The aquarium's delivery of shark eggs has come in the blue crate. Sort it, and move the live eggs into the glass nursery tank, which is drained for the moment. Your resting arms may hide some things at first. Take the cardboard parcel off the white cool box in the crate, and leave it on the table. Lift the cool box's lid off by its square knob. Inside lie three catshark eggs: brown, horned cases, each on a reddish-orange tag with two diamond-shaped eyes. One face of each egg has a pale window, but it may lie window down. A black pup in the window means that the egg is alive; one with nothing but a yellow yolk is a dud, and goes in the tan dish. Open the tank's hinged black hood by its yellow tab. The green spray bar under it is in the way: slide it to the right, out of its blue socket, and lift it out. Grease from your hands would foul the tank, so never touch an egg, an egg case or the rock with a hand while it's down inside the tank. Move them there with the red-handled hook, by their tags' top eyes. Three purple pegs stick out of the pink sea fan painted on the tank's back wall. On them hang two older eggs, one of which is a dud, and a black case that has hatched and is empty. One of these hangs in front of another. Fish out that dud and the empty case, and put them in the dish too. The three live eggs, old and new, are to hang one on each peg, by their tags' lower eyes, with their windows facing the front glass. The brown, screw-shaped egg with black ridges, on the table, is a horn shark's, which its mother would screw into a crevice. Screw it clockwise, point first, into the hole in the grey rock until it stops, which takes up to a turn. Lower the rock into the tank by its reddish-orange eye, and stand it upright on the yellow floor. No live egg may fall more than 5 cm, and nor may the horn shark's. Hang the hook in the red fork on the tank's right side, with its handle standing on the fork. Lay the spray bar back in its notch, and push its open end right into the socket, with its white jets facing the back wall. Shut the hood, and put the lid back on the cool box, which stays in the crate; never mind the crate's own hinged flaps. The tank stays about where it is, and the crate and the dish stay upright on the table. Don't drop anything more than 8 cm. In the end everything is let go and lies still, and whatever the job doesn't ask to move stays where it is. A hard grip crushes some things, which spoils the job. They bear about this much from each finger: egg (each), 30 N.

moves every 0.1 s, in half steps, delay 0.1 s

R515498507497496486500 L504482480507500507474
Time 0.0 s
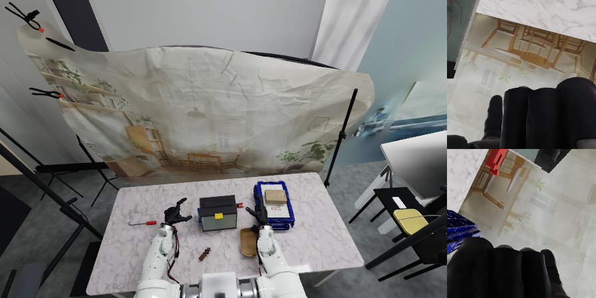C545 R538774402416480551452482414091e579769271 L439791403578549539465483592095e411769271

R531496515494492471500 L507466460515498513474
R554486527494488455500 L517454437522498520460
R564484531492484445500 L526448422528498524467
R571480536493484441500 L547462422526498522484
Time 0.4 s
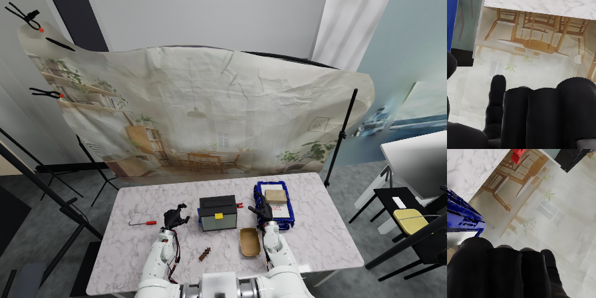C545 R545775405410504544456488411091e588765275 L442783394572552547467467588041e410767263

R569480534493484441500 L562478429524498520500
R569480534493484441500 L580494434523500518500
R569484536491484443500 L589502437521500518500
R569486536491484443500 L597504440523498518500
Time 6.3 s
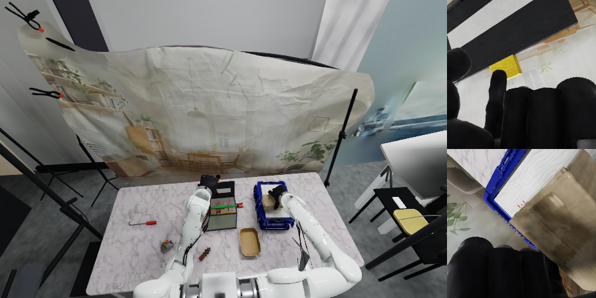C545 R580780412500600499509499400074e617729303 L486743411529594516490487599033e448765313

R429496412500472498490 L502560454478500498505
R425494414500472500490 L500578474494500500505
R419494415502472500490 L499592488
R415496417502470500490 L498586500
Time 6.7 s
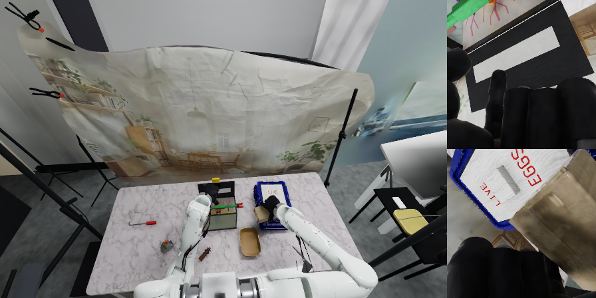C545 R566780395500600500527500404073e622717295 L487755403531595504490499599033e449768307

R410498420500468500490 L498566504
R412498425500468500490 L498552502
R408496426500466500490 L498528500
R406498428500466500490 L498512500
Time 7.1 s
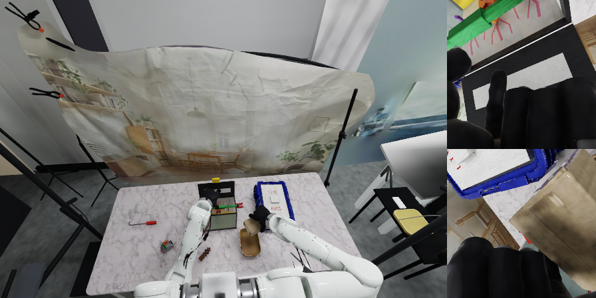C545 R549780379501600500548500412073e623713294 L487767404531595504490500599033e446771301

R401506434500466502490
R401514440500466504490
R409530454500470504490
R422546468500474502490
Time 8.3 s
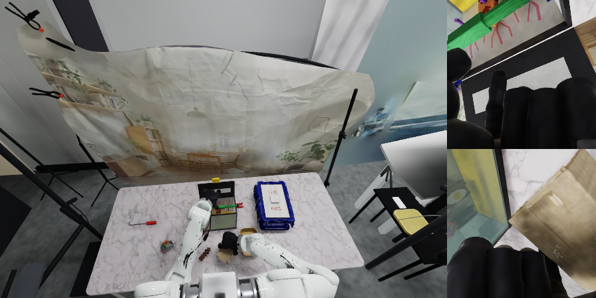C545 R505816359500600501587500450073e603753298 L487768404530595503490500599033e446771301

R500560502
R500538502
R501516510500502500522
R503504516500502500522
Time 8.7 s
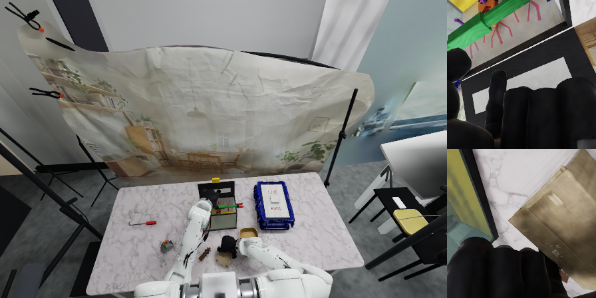C545 R504827359500600500587500451074e599756299 L487768404530595503490500599034e446771301

R505500514502500500512
R499494510
R500494506
R500496506
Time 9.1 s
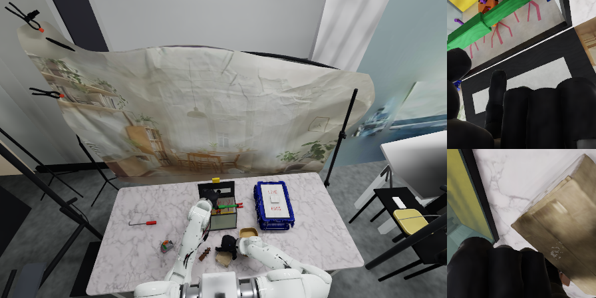C545 R505828360500600500587500451088e599757299 L487768404530595503490500599034e446771301

R500496506
R500496506
R500496504
R502498504
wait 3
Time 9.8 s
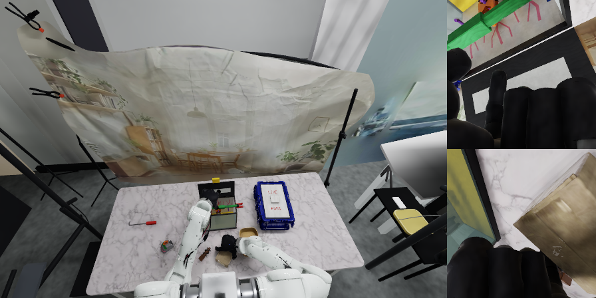C545 R505828361500600500587501451088e599756300 L487768404530595503490500599034e446771300

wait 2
R500472502 L500518500
R498444504 L502536500
R515422509502506498496 L502560498
R535418513502514498500 L502568498
R567430514502522496489 L506558497
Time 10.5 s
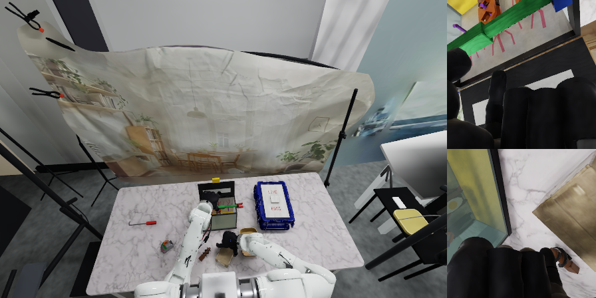C545 R508817363501600500585499447088e603752299 L487775405531595504490499599034e445772298

R587444515504530496490 L512542497
R597454522504532494490 L518526499498502500483
R592454524502530494495 L522520500498502500483
R589454535502530494500 L516510501500500498474
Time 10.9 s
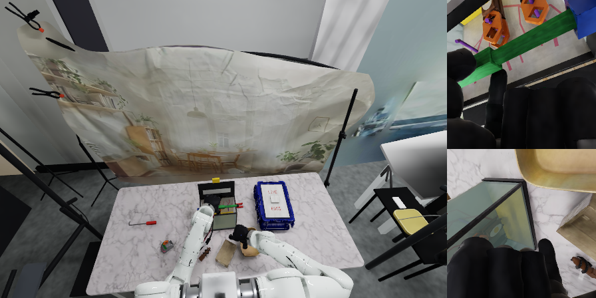C545 R526805367505600502572498430072e613742294 L489783404530595503490500599023e445773296

R587456543503530492500 L508502501500500498483
R586458551505530492500 L502500498500500500488
R586456557504530494500 L502500498500500500488
R581460559502528494500 L502500500500500500488
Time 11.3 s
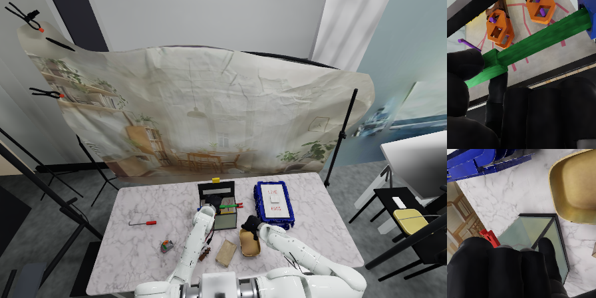C545 R544796377510600503554497416071e618731293 L491783405531595503490500600017e445773296

R581462563502528494500
R579460569504528494500
R580460575504528494500
R576460578504526496500
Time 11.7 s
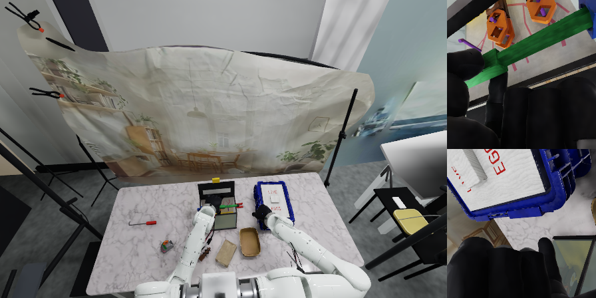C545 R560789390514599502536497407071e619728294 L491783405531595503490500600017e446773296

R572462582504526496500
R567464584502524496500
R563466583502524496500
R563466585504524496500
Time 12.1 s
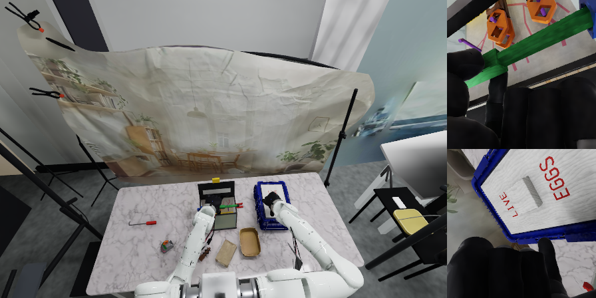C545 R575781406518598501518498402071e616733300 L491783405531595503490500600017e446773296

R561470587502522496500
R550476572502520498500
R537482557502518498500
R521502534500510498500
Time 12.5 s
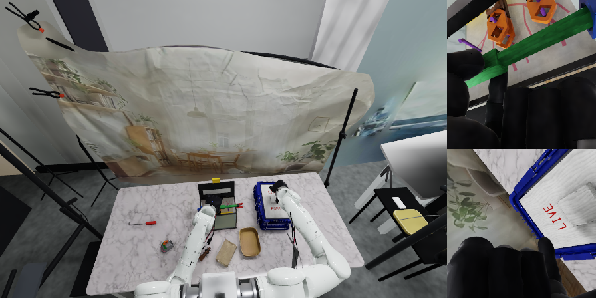C545 R587775422521598501503500400071e610737310 L491783405531595503490500600017e446773296

R510514521
R501516508
R498508502
R494504500
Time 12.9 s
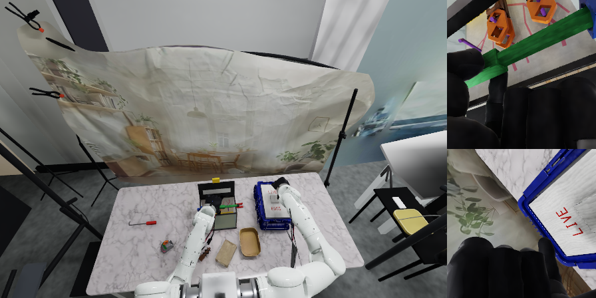C545 R590776426522598500499500400071e608738313 L491783405531595503490500600017e446773296

R494504498
R494504498
R496506498
R496504498
R496504498
R496502500
R498502500
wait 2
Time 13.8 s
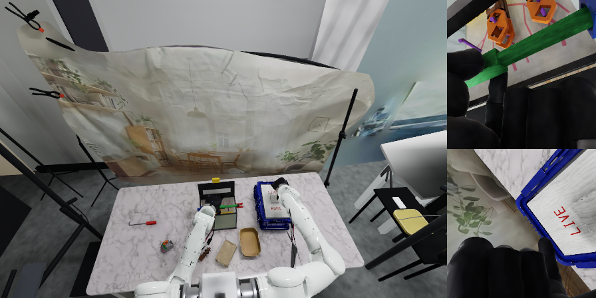C545 R589776426521598500500500400071e608739313 L491783405531595503490500600017e446773296

hold
R500520500 L510500501
R498540500 L520500502
R494568498 L528500502
R494578498 L528500502
R496568496 L516488501
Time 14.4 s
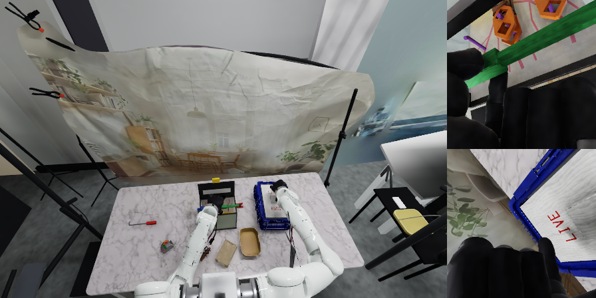C545 R589785427521598501500501400071e607741313 L494783405531595503490500599016e447773296

R498550496 L506476500
R488528499500500502481 L502466502
R478516498500500502481 L502464502
R484506499500500500468 L502462502
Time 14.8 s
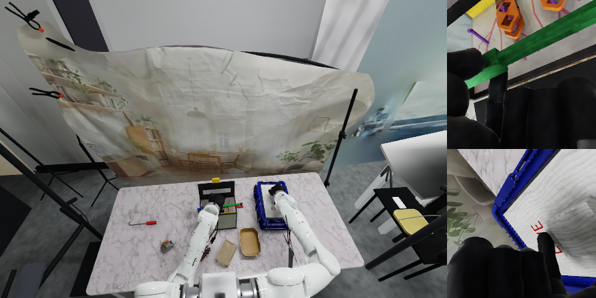C545 R587793426521598500500500400055e605744313 L496780405530595503490500599016e449772298

R494502500500500500477 L502460502
R500502500500500500482 L500464502
R500502500500500500482 L500472502
R498502500500500500482 L500484502
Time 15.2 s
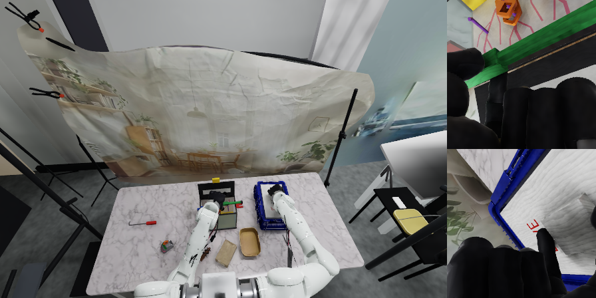C545 R586794426521598500500500400049e604744313 L496773405530595503490500599016e449771300

L500492502
L500496502
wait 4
R500482500 L489474509
R500464500 L478452518
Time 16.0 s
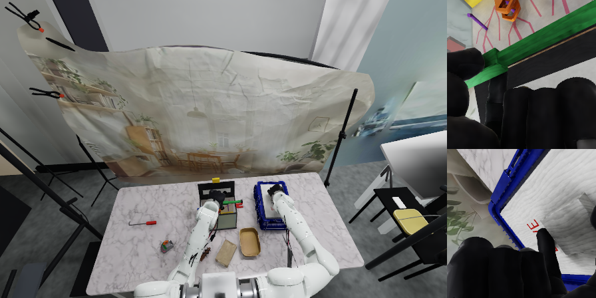C545 R585794426521598500500500400048e604744313 L496772405530595503490500600016e450770302

R502440500 L465418533
R506422502 L459402539
R512432473504488500490 L454394542
R515452441504478500490 L454394542
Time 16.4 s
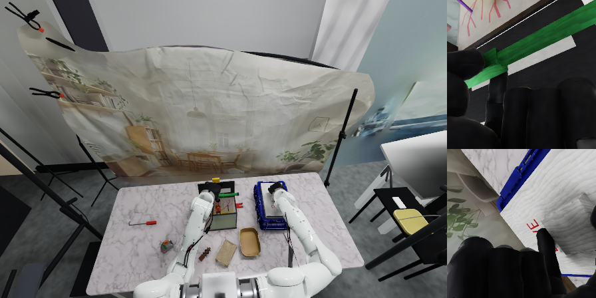C545 R585785424520598499502499400048e607740311 L489757411531595502491501600016e449765312

R524478408502472498490 L452398542
R519490389500466498490 L452402542
R524496384498464496490 L445412540502496500490
R519500393498466498490 L439420537
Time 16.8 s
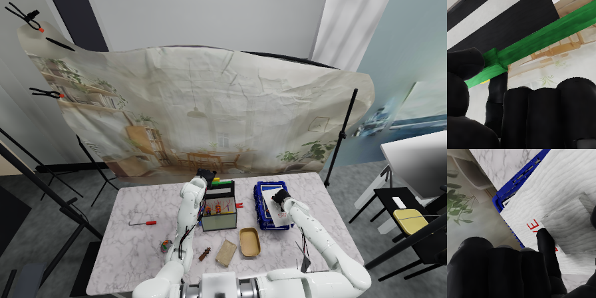C545 R589780406518598505523501403048e620720297 L480737418531595503491500600016e448755325

R512504429498476496490 L458454525
R521512415495472492490 L444460525
R521506391496464498490 L421456532
R534500382498462496490 L392454539
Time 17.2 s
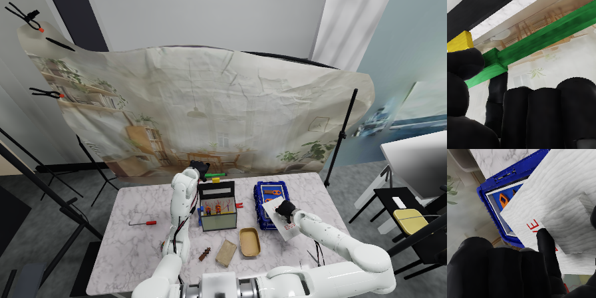C545 R591780388517598510544501410048e620683296 L470727424531595503491500600016e444748332

R532504382498462498490 L389468535
R531502386498462500490 L385488531
R533500390498462500490 L385498529500494500490
R533518412498462498490 L386516523
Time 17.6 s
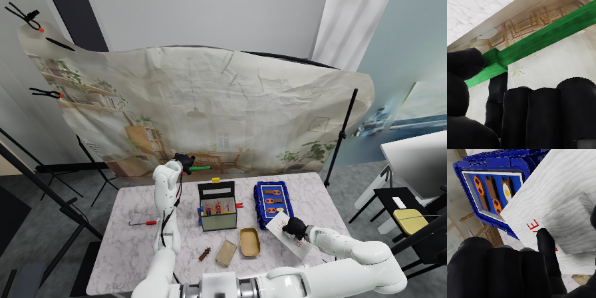C545 R596780364513598514569501428048e615670294 L449722431531595504490500599016e434741335

R529538434498462498490 L388526519
R519560467498468498490 L401550512
R514572495500472498490 L415566507
R504584520502472500490 L444584499
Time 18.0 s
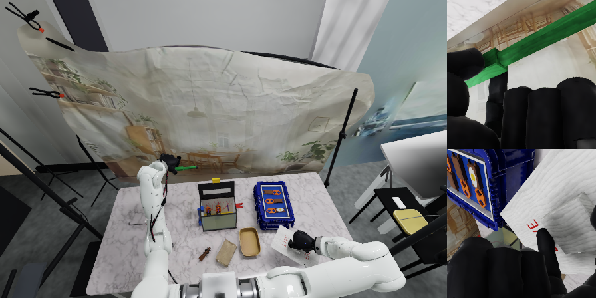C545 R600790352510598515586499448048e617676295 L430728434531595505489499599016e425741333

R505596535502474500490 L460590495
R503600542502476502490 L477602488
R506598549504476500490 L483610485
R507586543506488500490 L492618481
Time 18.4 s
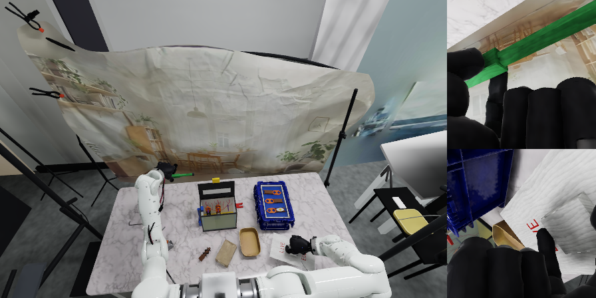C545 R600812355506599515595499469048e623703293 L423746433531595505488499599016e421749326

R507574539506502502490 L494620481
R506550525 L495622482
R505530518 L495622482498498500490
R508510521504502498520 L496624480
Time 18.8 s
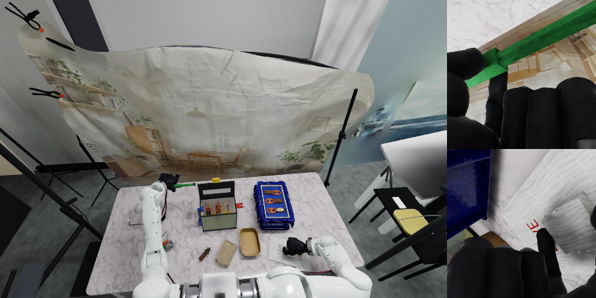C545 R600827359505598517596500472048e620727290 L422768431531595505488498599016e420758317

R508498525502502498520 L496624478
R506496519502500498512 L494622479
R503494512 L494622479
R502496506 L496624480
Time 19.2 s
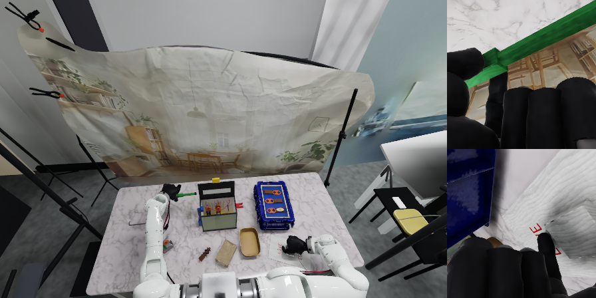C545 R601828361506598518596500471061e619730291 L422791428531595506488498599016e420763309

R502496504 L496624480
R502496504 L496620480496498502490
R502496504 L494618479
R502498504 L497606486
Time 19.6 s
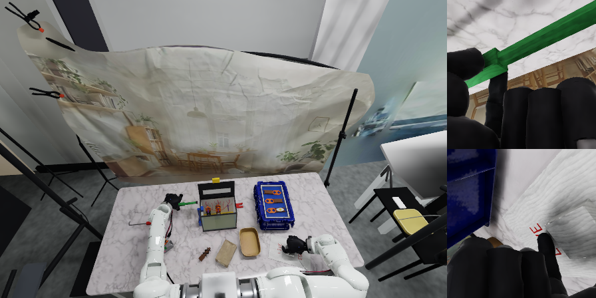C545 R601828362506598518596500471061e619730291 L422814425531595506487498599016e420765306

R502498504 L499596492
L500564498
L500542498
L494518500500500502521
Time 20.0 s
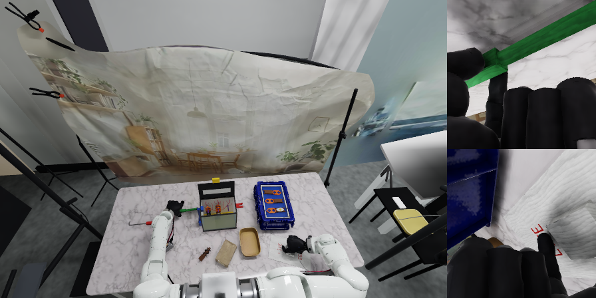C545 R601827362506598518596500471061e619730291 L421830423531595505487500599016e421763309

L488504497500500502521
L490498499500500500511
L492500499
L494500500
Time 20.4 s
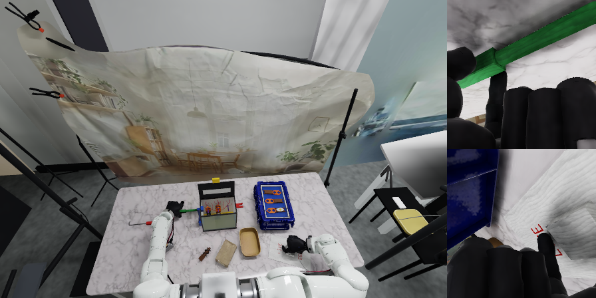C545 R601827362506598518596500471061e619730291 L421831423531595504487500599027e421763310

L494500500
L494500500
L494500500
hold
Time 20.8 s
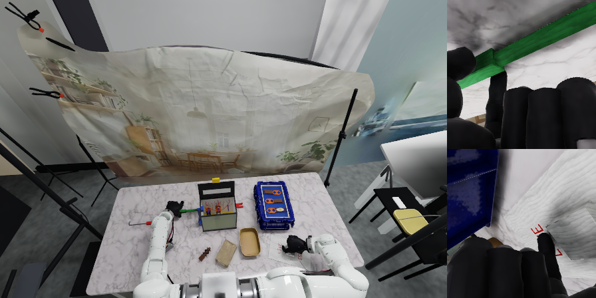C545 R601827362506598518596500471061e619729291 L420831423531595504487500599028e420763310

hold
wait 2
R500472500 L500474500
R502444500 L502446500
R482432499500504500500 L497430482502496500507
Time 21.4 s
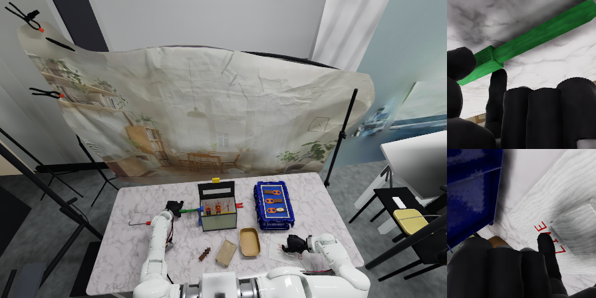C545 R601824362505598518596500471061e620726291 L420828423531595504487501599028e420764308

R456434492500506502500 L493432459502494500507
R417454481502510504489 L488456423502490500515
R397474478502514502489 L486474401502486498513
R382486466500514504489 L485490390500486498517
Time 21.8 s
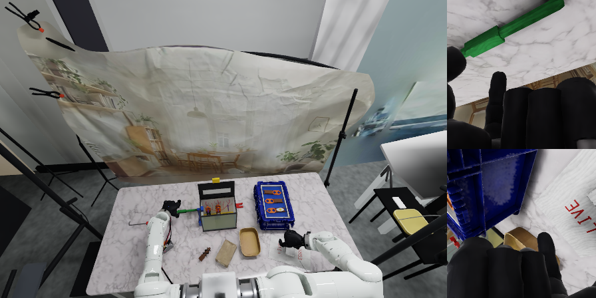C545 R592811364506597521592502462056e624709292 L419816413532595507481499598042e418769293

R382484468500514506493 L485490394500486498513
R382486472500514506493 L481490390502482496509
R384486476500516504500 L478494382502478496500
R381488478500514506500 L476502382500476496500
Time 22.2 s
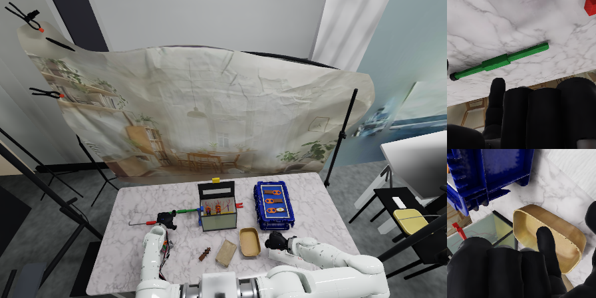C545 R570808360507597522587505451043e624703293 L415814392532594512470498595057e420772270

R379490478499512508500 L479504388500476496500
R381490482499514508500 L473504389500474494500
R381490484499514508500 L469504389500472494500
R381492486500512506500 L464504407500470494500
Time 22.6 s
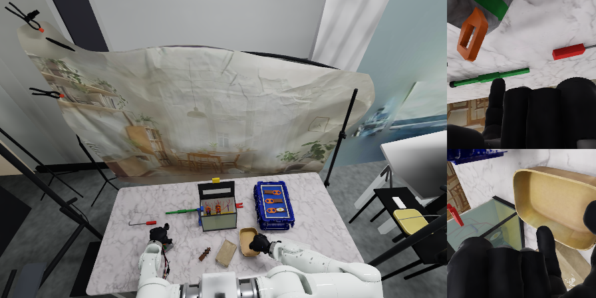C545 R547807357507598521581507442042e623715290 L410813370533593519454498589058e425769248

R383492488498510506500 L464504425501468492500
R383494486496508506500 L468502451502472494500
R383496486498506504500 L472502470502478496500
R383498484496506504500 L485500485500488498500
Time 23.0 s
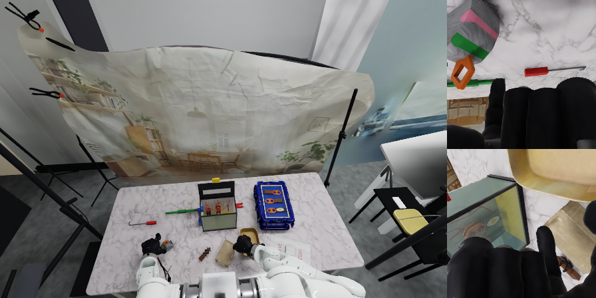C545 R524807355507598519576507435042e615738284 L403814358532591527437499578058e433765237

R383500484496506504500 L495500494
R385504485496504504500
R385512483494502502500
R387516485494500498500
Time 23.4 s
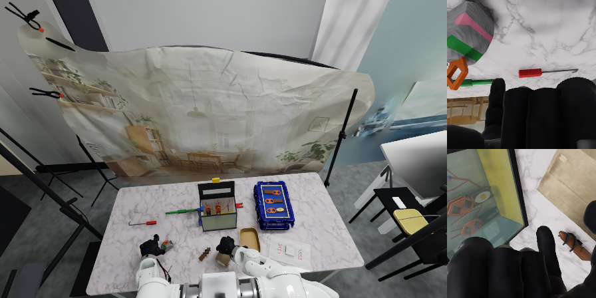C545 R501807353507598516573506432042e598759285 L402814357532591528435500576058e434765237

R387516485
R389518485496498496500
R389524483495498494500
R409520486
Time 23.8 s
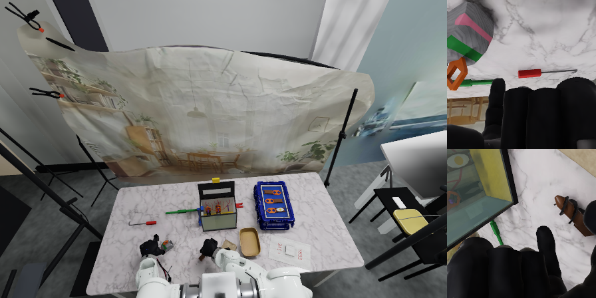C545 R478810351509599514573503432042e577771288 L402814357532591528435500576058e435765237

R431518488498498496500
R459524491
R473526492
R490520495
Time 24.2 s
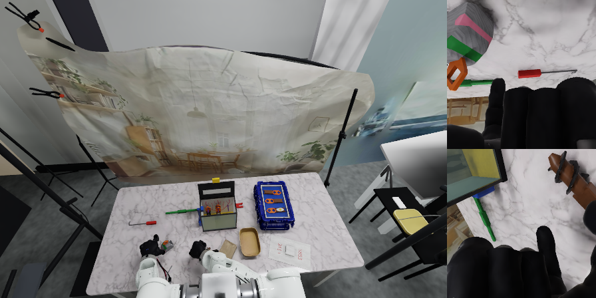C545 R466814349511599513573501432042e565774290 L402814356532591528434500576058e435765237

R496506498
hold
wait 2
R498518496 L500516498
R500534496 L500534496
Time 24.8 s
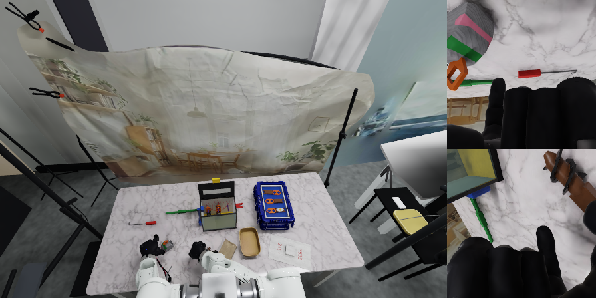C545 R465816349511599513574501432042e564774291 L402814356532591528434500575058e435765237

R502554494498498500500 L506544498
R505564492 L512542505
R508558495 L515534509
R506544495 L515530511
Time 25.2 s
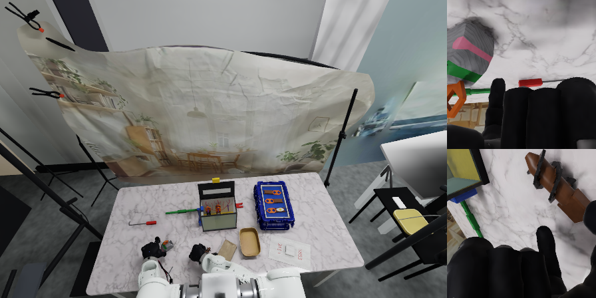C545 R464825348510599513574501433042e564774290 L403822356531591528434500575058e435766238

R500532494498500498486 L515528513
R497528492498500498486 L517528513
R497514494500498500471 L519518514500502498485
R500506496500498500476 L519510516500502498485
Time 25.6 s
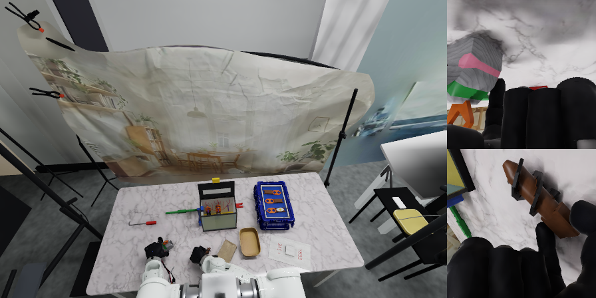C545 R464832347511599512574500433024e563774290 L405827358532591528434500575056e436767240

R502502498500500500484 L511504511502502500471
R502502500500500498484 L507502507502500500477
R502502500500500498484 L504502502500500500483
L504502500500500500483
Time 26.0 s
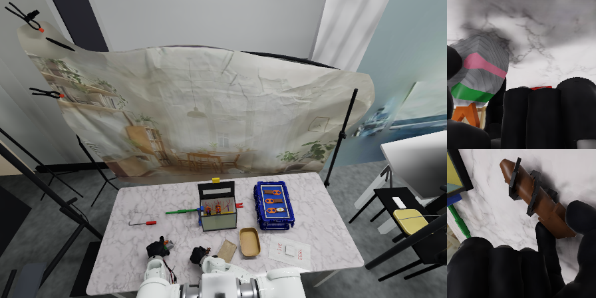C545 R464832347511599512575500433021e563774290 L407828360532591528434499575043e436768241

L504502500500502500483
L504502500
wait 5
R500474500 L500474500
R500446500 L500446500
R491408509491500511490 L511410513507504489490
R490390519482502521490 L520394522512508479490
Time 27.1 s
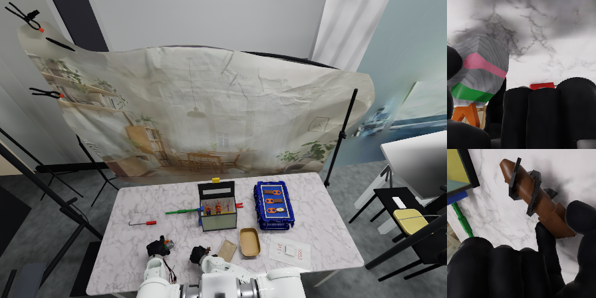C545 R464826346512599510575498434021e563774291 L409822360535590527436502577043e436767240

R487382541473504530490 L536396531517512465490
R484384551465504537490 L549402538520516453490
R483382561463506539490 L553406542522518452490
R485384559463506539490 L551406544522518452490
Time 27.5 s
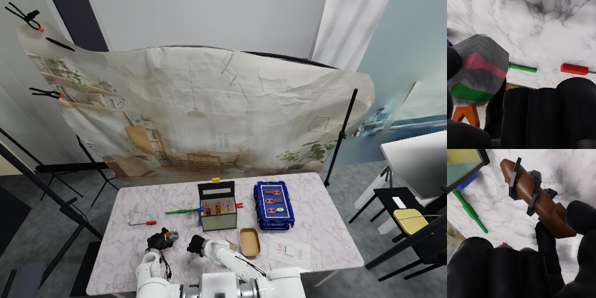C545 R461805351491598485575497434021e561774294 L419803366563572530446512584043e434768242

R485386557461504539490 L553410544522518450490
R487388557461504537490 L553410544522518452490
R487390559461506537490 L555412545522518452490
R485392557461506537490 L557414545520520449490
